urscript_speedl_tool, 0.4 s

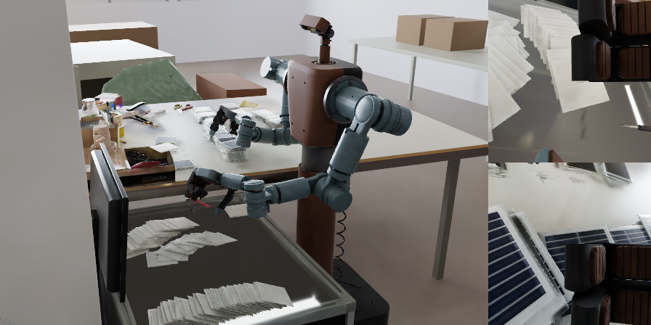R -116 682 2260, -53 83 -17, -16 -29 -94, 145, tips -79 -43 124, -125 -204 91, -100 -217 86, -14 -81 62, 5 -92 53. L -134 774 1689, -29 89 -36, -83 -5 56, 113, tips -78 58 117, -104 185 107, -79 195 104, -12 83 61, 8 92 53. Camera 838, 0 34 94, 100 0 0

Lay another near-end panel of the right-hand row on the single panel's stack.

speedl(in_tool([0.000, 0.000, 0.000, 0.00, 0.00, 0.00]), a=5) # right
rq_move(2) # right
set_thumb([0.000, 0.000, 0.000]) # right
set_index([0.000, 0.000, 0.000]) # right
set_middle([0.000, 0.000, 0.000]) # right
set_ring([0.000, 0.000, 0.000]) # right
set_little([0.000, 0.000, 0.000]) # right
speedl(in_tool([0.047, 0.024, 0.029, 0.03, 0.09, -0.13]), a=5) # left
rq_move(53) # left
set_thumb([0.000, 0.000, 0.000]) # left
set_index([0.000, 0.000, 0.000]) # left
set_middle([0.000, 0.000, 0.000]) # left
set_ring([0.000, 0.000, 0.000]) # left
set_little([0.000, 0.000, 0.000]) # left
